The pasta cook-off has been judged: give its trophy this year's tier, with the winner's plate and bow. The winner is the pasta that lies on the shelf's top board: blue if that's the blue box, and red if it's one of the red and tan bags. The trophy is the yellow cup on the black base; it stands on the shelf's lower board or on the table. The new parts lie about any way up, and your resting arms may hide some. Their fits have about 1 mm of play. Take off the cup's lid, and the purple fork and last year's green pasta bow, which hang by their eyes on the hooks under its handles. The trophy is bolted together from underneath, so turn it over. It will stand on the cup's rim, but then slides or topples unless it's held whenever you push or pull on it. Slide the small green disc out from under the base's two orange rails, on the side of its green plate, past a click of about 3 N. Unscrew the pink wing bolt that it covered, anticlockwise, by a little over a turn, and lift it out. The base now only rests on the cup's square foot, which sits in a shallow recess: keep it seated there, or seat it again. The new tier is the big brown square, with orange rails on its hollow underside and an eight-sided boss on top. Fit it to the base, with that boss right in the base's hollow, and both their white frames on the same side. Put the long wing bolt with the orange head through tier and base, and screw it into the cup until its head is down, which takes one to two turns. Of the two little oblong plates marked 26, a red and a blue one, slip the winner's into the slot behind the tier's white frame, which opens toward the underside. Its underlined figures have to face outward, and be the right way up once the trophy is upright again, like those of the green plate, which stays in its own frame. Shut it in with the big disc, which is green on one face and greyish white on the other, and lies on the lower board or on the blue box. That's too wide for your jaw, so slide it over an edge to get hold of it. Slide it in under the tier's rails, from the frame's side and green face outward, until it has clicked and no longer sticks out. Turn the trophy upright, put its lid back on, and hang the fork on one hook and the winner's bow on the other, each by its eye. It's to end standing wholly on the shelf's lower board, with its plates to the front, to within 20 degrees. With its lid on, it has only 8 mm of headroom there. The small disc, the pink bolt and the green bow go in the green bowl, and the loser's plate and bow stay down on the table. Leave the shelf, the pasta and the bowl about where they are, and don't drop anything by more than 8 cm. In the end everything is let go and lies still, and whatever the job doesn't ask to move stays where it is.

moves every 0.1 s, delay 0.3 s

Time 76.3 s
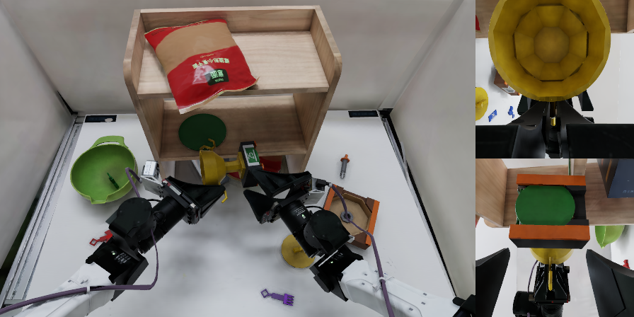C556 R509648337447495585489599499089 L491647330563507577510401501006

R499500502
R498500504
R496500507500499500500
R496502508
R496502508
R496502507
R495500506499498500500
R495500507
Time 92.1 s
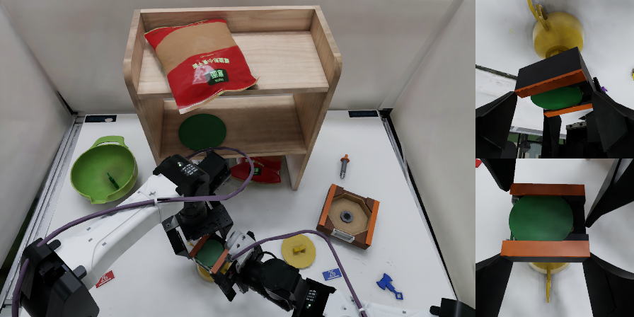C556 R491685302421533552555501583078 L482679308500600499587501550086

hold
hold
L497499498500500500469
L495500497500500500469
L493500496500500500477
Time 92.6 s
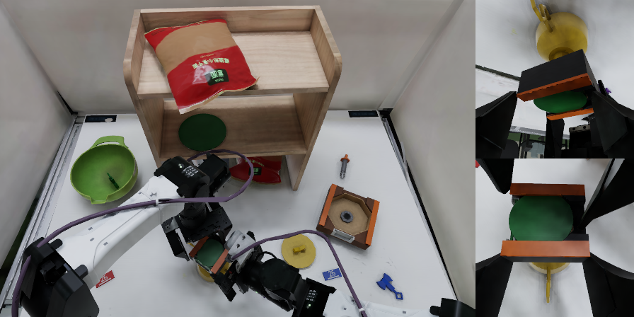C556 R491685302421533552555501583078 L481679307499600498587502550086

L497499498
hold
L500498500
L500498501
hold
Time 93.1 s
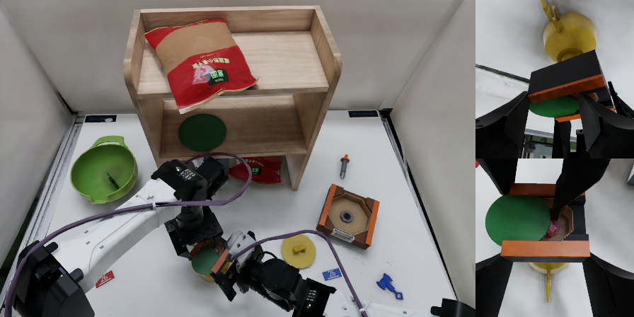C556 R491685302422533552556501583078 L479680305497600498587503548056

L501498501
L501498501
L500498501
L501498501
L501498501
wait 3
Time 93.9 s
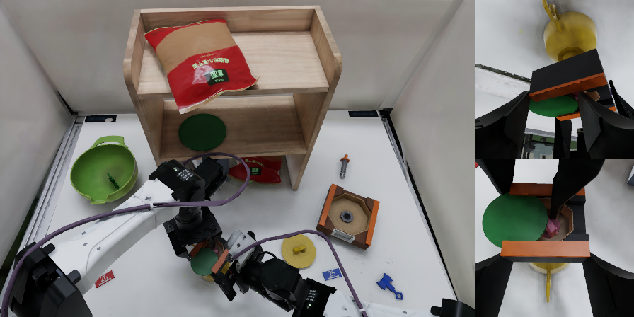C556 R491685302422533552556501583078 L479679305498600498587502549056

L501499496500492500520
L501499491500485500520
L501499487500478500515
L500501484500476501500
L501503488500480501500
L502504489499482502500
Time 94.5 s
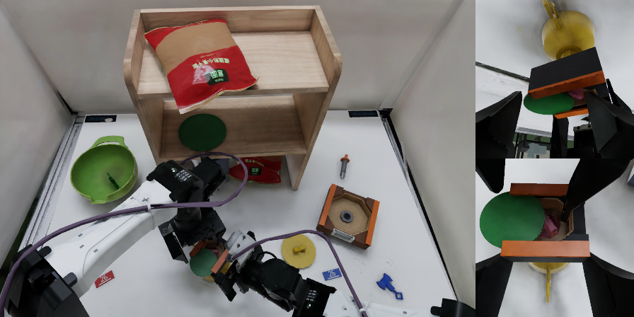C556 R491685302422533552556501583078 L479678304500600499583501556075

L502505490499483502500
L502506490499485502500
L501505489499485502500
L501504489499484502500
L501504491499487502500
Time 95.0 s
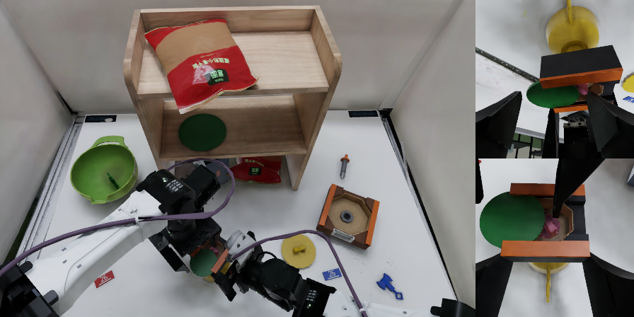C556 R491685302422533552556500583078 L479678301501600499568500573075

L501505493499491502500
L500505495499495502500
L500506496499497502500
L500506496499498502500
L500505496
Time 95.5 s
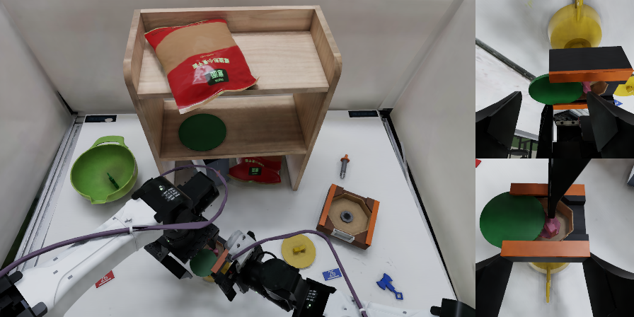C556 R491685302422533552556500583078 L479678299501600499558500582075

L500504496
L499503498
L499502499
L498502500
L498502500
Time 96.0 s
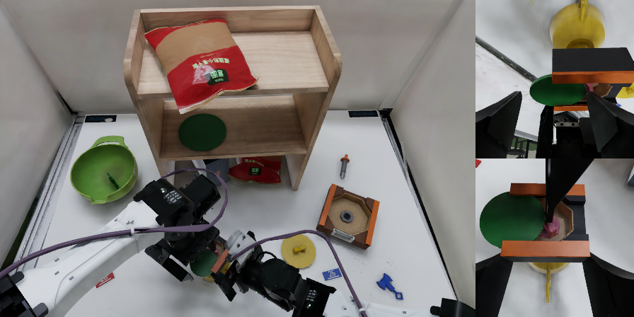C556 R491685302422533552556500583078 L480678297501600499556501583075

L498501500
L498501500
L498501500
L498501500
L498501500
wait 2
L499501500500501501495
L499501500500501501495
L498501500499500501495
L498501499499500501495
L498501499499500501495
L499501498499500501495
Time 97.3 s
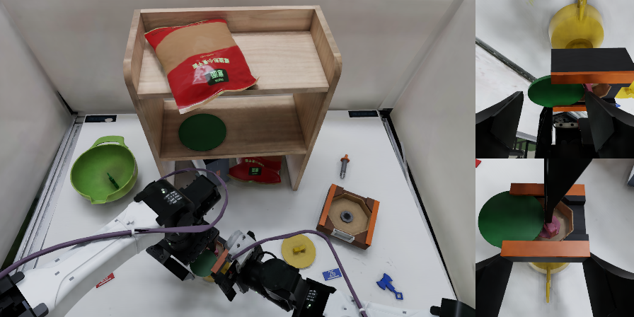C556 R491685302422533552556500583078 L480679298501600499556500583071

L498501498499500501495
L498501498498500501495
L498501498498500501495
L498501497498500501495
L499501497498501501495
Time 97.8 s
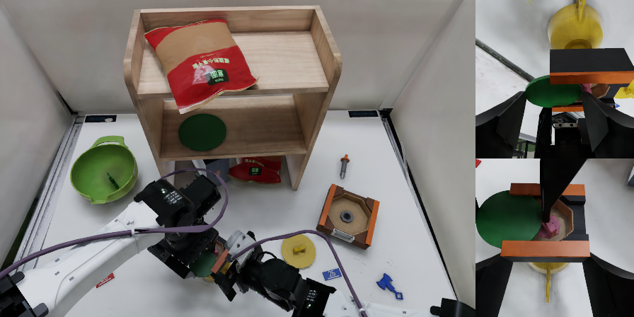C556 R491685302421533552556500583078 L480679298501600500556500583063

L499501497499501501495
L499501498499500501509
L499501498
L499501499499500501495
L499501499499500501495
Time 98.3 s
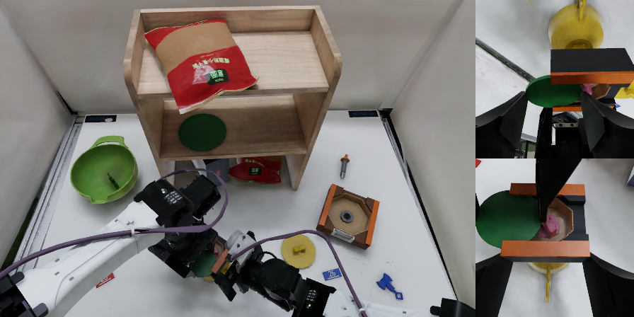C556 R491685302421533552556500583078 L480679298501600500556500583061

L499501499499500501495
L499501499499500501495
L496501495499500501495
L493501490499500501495
L489501486499500501509
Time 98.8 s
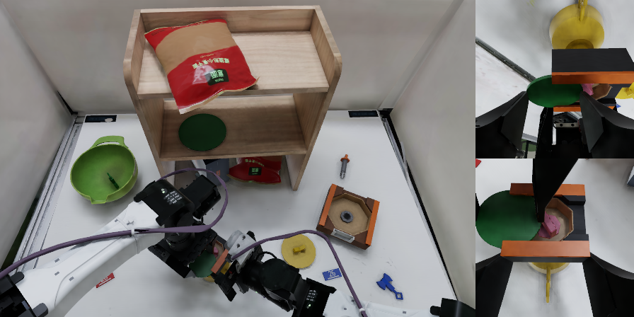C556 R491685302421533552556500583078 L479679298500600499556501583058

L487501482500500500495
L486500480500500500495
L487499480500500500495
L488494482500500500495
L490489484500499500495
